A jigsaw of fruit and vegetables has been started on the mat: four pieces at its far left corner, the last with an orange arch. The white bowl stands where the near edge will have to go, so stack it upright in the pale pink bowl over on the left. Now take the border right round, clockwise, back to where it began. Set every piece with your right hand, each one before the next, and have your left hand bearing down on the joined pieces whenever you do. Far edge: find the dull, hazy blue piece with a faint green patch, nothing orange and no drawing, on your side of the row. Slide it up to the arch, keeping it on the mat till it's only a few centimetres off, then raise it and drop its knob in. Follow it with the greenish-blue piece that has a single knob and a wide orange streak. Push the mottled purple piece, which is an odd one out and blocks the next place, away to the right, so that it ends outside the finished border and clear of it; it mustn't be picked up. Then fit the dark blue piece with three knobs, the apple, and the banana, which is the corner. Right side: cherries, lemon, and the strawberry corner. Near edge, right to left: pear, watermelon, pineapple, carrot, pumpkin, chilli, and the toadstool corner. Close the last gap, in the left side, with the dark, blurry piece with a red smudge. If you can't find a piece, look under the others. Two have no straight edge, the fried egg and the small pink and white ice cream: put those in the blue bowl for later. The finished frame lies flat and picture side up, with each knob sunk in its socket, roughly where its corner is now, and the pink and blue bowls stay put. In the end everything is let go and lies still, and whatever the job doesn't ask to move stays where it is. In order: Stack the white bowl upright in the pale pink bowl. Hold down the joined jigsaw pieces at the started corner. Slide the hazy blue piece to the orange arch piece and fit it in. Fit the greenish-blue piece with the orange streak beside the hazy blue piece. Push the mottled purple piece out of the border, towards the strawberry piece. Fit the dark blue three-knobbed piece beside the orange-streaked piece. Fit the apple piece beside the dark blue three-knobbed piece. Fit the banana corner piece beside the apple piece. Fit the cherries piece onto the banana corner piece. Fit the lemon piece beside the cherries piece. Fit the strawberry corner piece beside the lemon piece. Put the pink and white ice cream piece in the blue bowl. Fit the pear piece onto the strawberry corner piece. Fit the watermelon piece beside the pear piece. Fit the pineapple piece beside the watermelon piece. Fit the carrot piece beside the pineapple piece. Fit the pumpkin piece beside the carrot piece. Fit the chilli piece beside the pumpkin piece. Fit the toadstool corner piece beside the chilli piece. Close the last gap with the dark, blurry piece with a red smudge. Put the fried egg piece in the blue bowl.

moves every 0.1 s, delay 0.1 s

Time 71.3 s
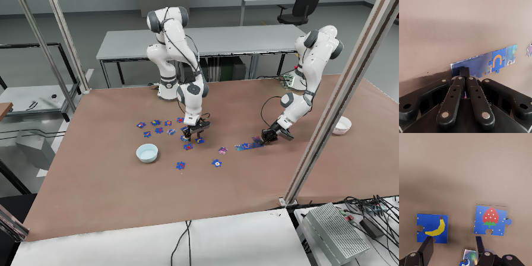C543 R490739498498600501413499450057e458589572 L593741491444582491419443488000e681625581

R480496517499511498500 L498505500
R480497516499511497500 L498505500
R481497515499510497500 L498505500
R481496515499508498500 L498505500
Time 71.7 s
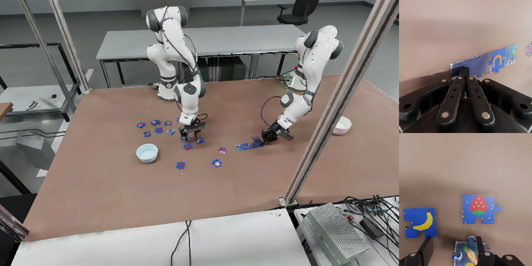C543 R486740500498600501409499458057e456588572 L593741491444582491419443488000e681625581

R482495514499508498500 L498505500
R484495514498508498500 L498505500
R484495515498508498500 L498505500
R485495515498507498500 L498505500
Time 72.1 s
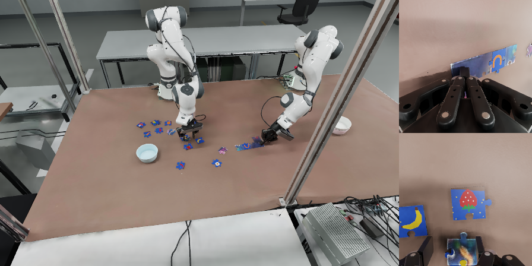C543 R483741500498600501407498463057e456588572 L593741491444582491419443488000e681625581

R488494514499505498500 L498505500
R490493513499504497500 L498505500
R492492512499503497500 L498505500
R492492512499503498500 L498505500
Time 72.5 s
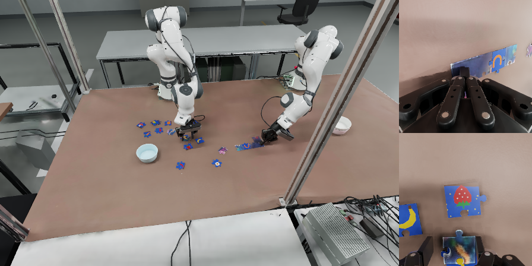C543 R481741501498600501406498466057e455588572 L593741491444582491419443488000e681625581

R493492512499502498500 L498505500
R493492512499502498500 L498505500
R493493513 L498505500
R494496513 L498505500
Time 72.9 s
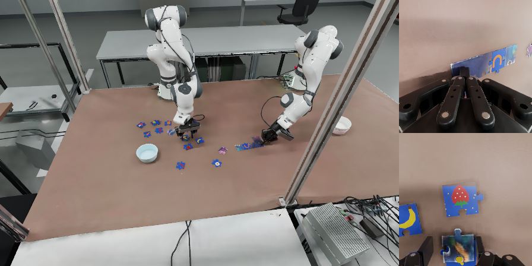C543 R480740501499600500405499468057e455587573 L593741491444582491419443488000e681625581

R497499510 L498505500
R500501506 L498505500
R502502501 L498505500
R502503498 L498505500
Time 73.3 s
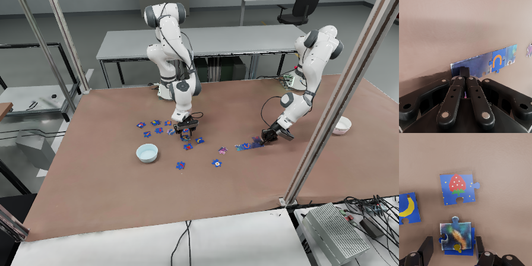C543 R479739504500600500405500468057e454585576 L593741491444582491419443488000e681625581

R502502497 L498505500
R501502497 L498505500
R501502497 L498505500
R501502497 L498505500
R501502497 L498505500
R501502497 L498505500
R501502497 L498505500
R501502497 L498505500
R501503497 L498505500
